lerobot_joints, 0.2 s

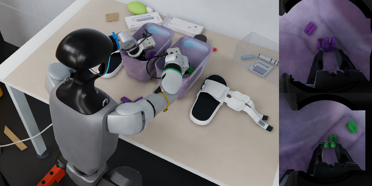R joints -86 -21 47 56 28 55 38, 430 -66 53, 41 33 -85, 68 -73 5, 29. L joints -86 23 -56 61 -42 55 -25, 437 80 54, 48 -22 -85, -58 -81 -12, 29. Camera -405 -450 929, 57 37 -74, 55 -83 0
{"right_j1.pos": -85.7, "right_j2.pos": -21.2, "right_j3.pos": 47.4, "right_j4.pos": 56.4, "right_j5.pos": 28.3, "right_j6.pos": 55.1, "right_j7.pos": 38.1, "right_grip.pos": 35, "left_j1.pos": -86.3, "left_j2.pos": 23.0, "left_j3.pos": -55.8, "left_j4.pos": 60.9, "left_j5.pos": -42.2, "left_j6.pos": 54.6, "left_j7.pos": -25.2, "left_grip.pos": 35}

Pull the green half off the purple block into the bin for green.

{"right_j1.pos": -85.6, "right_j2.pos": -19.6, "right_j3.pos": 47.2, "right_j4.pos": 61.0, "right_j5.pos": 28.0, "right_j6.pos": 52.9, "right_j7.pos": 38.0, "right_grip.pos": 0, "left_j1.pos": -85.8, "left_j2.pos": 22.0, "left_j3.pos": -56.6, "left_j4.pos": 63.5, "left_j5.pos": -41.3, "left_j6.pos": 52.2, "left_j7.pos": -26.3, "left_grip.pos": 0}
